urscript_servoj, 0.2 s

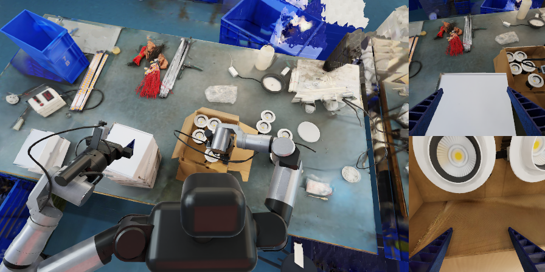R joints -90 -44 87 -95 -79 83 -89, 384 -161 111, 6 -20 -98, 95 -28 12, 85. L joints 66 78 102 -141 107 51 74, 342 313 454, 79 -22 -57, -30 -95 -5, 103. Camera 24 6 1213, 39 -2 -92, -1 -100 2
servoj([-1.5702, -0.7732, 1.5251, -1.6559, -1.3771, 1.4543, -1.5519]) # right
rq_move(44) # right
servoj([1.1528, 1.3676, 1.7766, -2.4550, 1.8653, 0.8898, 1.2951]) # left
rq_move(0) # left

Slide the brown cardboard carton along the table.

servoj([-1.5570, -0.8154, 1.5409, -1.7069, -1.3659, 1.4549, -1.5513]) # right
rq_move(43) # right
